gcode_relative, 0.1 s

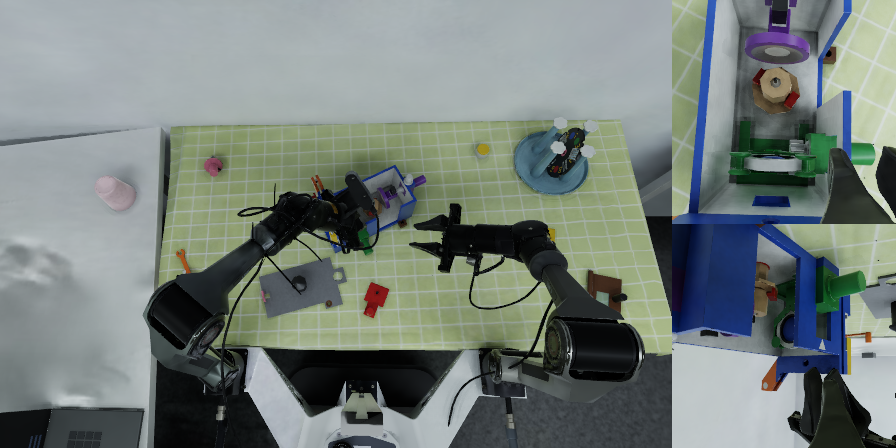R 262 -128 149, 23 83 -51, -97 24 -3, 33. L 300 0 140, 20 -46 -87, -88 -47 5, 21. Camera -4 -1 999, 33 5 -94, 0 -100 -6

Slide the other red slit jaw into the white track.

T1 G91 G1 X0.0 Y0.0 Z0.0 A0.0 B0.0 C0.0 S33.1
T2 G91 G1 X0.0 Y-1.3 Z-2.7 A0.3 B-0.1 C-0.4 S20.8
